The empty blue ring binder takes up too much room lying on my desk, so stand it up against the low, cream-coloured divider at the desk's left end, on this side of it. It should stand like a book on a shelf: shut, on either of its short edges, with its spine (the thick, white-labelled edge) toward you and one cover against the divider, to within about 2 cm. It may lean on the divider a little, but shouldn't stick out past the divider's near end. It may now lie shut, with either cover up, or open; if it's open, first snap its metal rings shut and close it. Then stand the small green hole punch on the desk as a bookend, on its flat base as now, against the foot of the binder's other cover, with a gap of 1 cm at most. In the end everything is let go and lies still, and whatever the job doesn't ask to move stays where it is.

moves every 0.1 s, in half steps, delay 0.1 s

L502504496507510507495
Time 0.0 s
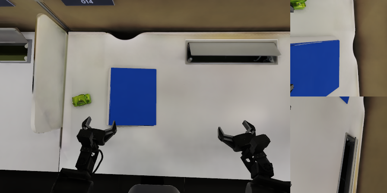C585 R587684232480561577597501524107e574620112 L445682239513558580599500484107e428618115

L501506492513518517495
L504518478518530527489e418472509
L508522473523538532492e407470518
L507528469525544536487
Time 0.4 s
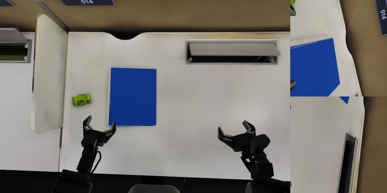C585 R587684232480561577597501524107e574620112 L445683237519548585592522467096e418615116

L508526471527544536491
L504526472525542536486
L504522476527542536490
L504520478529542536486
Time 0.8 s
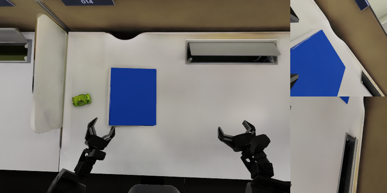C585 R587684232480561577597501524107e574620112 L447686232533538586572549451082e407613121

L502522478527542536491
L502520480527542536486
L502520480529542536490
L502524480529542536488
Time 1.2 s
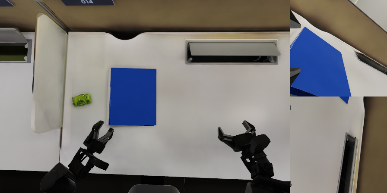C585 R587684232480561577597501524107e574620112 L448690226552531580534578447064e397613129

L502528482529542536492
L502534482529542536491
L504542482529540536495
L503544484527536532495
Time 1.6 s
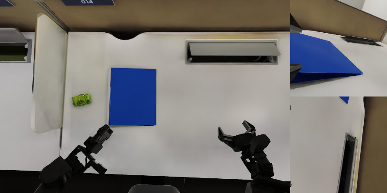C585 R587684232480561577597501524107e574620112 L448697222565531569500591459054e393614136

L503544488524534528500
L501534492518526521500
L502524496513518515500
L502512500507508507500
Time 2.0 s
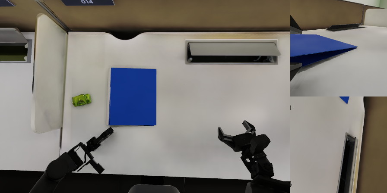C585 R587684232480561577597501524107e574620112 L449705219573534559476594476051e391616142

hold
hold
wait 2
L515508513
L530516526500502500500
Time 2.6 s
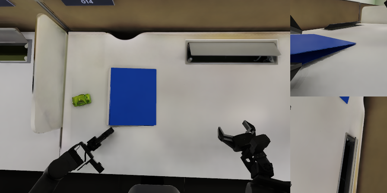C585 R587684232480561577597501524107e574620112 L449706219574534558473594478050e391618143

L539512531
L537506531
L535502529
L534500527
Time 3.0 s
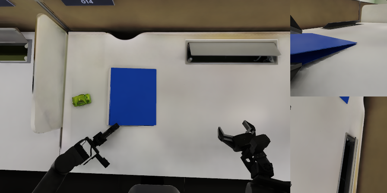C585 R587684232480561577597501524107e574620112 L456708225574534558473594478050e394623146

L532498525
L534496523
L521494514500502500479
L508492505500502500479
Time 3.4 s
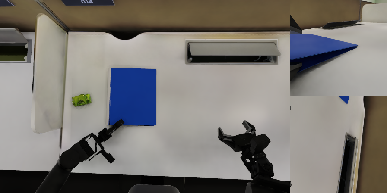C585 R587684232480561577597501524107e574620112 L462709229574535557473594478047e397626147

L502488502500500498475
L500484502500500498485
L498482500498500498481
L498480500498500496487
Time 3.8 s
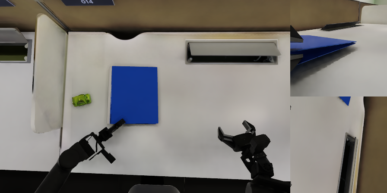C585 R587684232480561577597501524107e574620112 L463706230575534557474594478015e396625147

L498472500496500496485
L498466502494500495490
L497444506489500493493
L497422510487500489494
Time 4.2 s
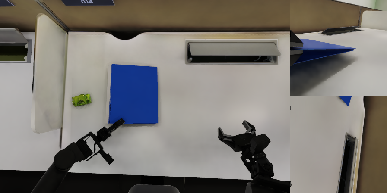C585 R587684232480561577597501524107e574620112 L463697231576533556480594472006e393621147

L497426508489502491495
L496444502490502495500
L498472498494502497500
L500494496
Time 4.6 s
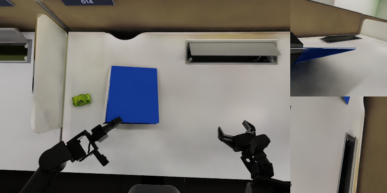C585 R587684232480561577597501524107e574620112 L463686233578532554485593467002e388616147

hold
hold
hold
L499472514488500501498
L496448528476500502498
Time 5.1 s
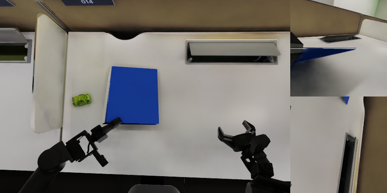C585 R587684232480561577597501524107e574620112 L463685233578533553485592464002e387615148

L492418549464502505498
L491400561454502504498
L492396573450504506498
L495398583448504506498
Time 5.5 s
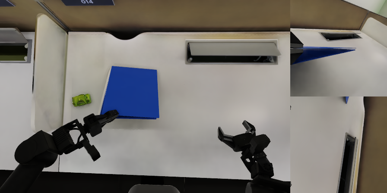C585 R587684232480561577597501524107e574620112 L462667243578548540486576437003e381609156

L500406596446504507497
L503412608444504507497
L504426616442502507496
L507432626438500505495
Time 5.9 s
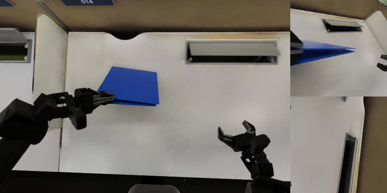C585 R587684232480561577597501524107e574620112 L461650263576564511483537409006e380608183

L509444632436498501494
L511452634436494497493
L490458621447472494492
L467462603457456496492
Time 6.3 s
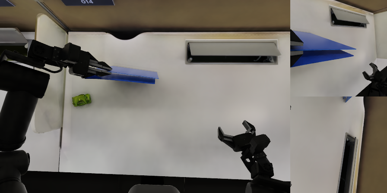C585 R587684232480561577597501524107e574620112 L461644284576564489488497401008e392614207

L430470578476446496493
L411472564490438495500
L390478551496434498500
L389486541496434498500
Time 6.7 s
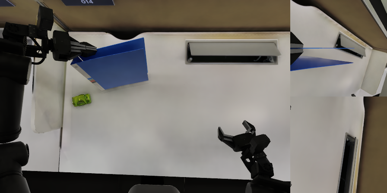C585 R587684232480561577597501524107e574620112 L446638301579561511529480406002e393612212

L388490529498434498500
L385492522500436500498
L384498508500436502498
L383500498500434502498
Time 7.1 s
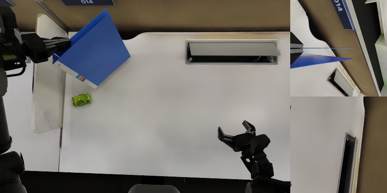C585 R587684232480561577597501524107e574620112 L422637308564562546570480431002e389615203

L384504484502436502498
L382506478504436504498e520548454
L390508475502440504498e527544464
L401506474502448504498
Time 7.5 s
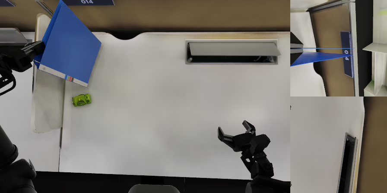C585 R587684232480561577597501524107e574620112 L395638305528563572596484476002e393623194

L426506480502464506498
L444506483503476508498
L456510484501486510498
L458514483501492512498
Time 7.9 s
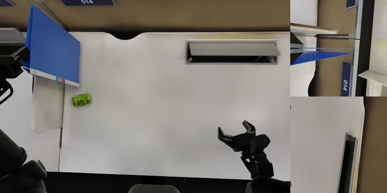C585 R587684232480561577597501524107e574620112 L383640302511563577599489495002e396628191

L460516483499496516498
L460518481497496516498
L475514486497498510498e482490475
L489510491e487492485
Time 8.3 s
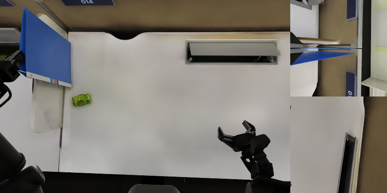C585 R587684232480561577597501524107e574620112 L377642299503563577600498497002e395628186

L491506493
L494506495
L494506497
L494504497
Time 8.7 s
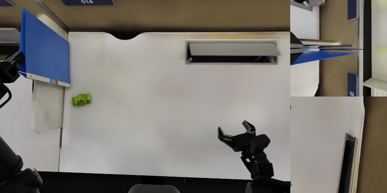C585 R587684232480561577597501524107e574620112 L376642299503564577600499497002e393627185

L496504496
L496504498
hold
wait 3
L500504498500500500514
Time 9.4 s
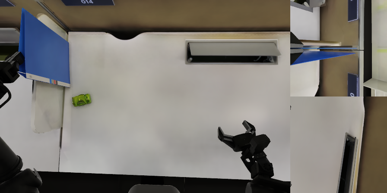C585 R587684232480561577597501524107e574620112 L376643299502564577600500497002e393627185

L500506498500500500507
L504504502500500500513
L506496503502502500508
L507478485502502498506
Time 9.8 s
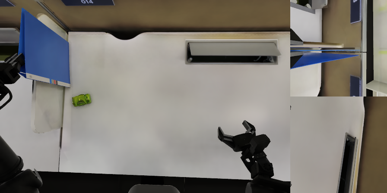C585 R587684232480561577597501524107e574620112 L375644298501565576600500498014e393627184

L505460467
L502446456
L504444450e485490469
L522450446498488500506e488492481
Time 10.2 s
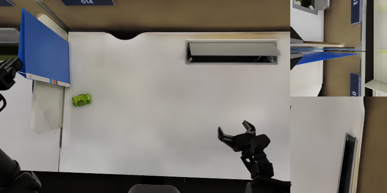C585 R587684232480561577597501524107e574620112 L376637289503565576600499498017e392626181

L532460445494476501506
L557474443488460499516
L575488434482442498513e486488473
L591518418473428490519e492494454
